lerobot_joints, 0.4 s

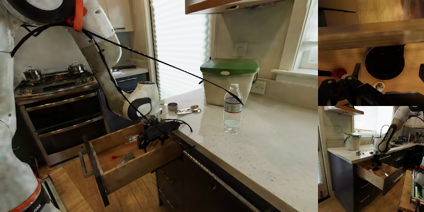R joints -13 19 10 -141 -6 162 -69, 476 -21 -124, 0 0 -100, -94 33 0, 89. Camera 77 -487 380, 64 65 -40, 69 -72 -8
{"j1.pos": -13.3, "j2.pos": 19.4, "j3.pos": 9.7, "j4.pos": -141.0, "j5.pos": -6.4, "j6.pos": 161.6, "j7.pos": -69.0, "grip.pos": 100}

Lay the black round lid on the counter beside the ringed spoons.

{"j1.pos": -12.7, "j2.pos": 22.3, "j3.pos": 8.7, "j4.pos": -139.9, "j5.pos": -7.4, "j6.pos": 163.3, "j7.pos": -68.5, "grip.pos": 99}
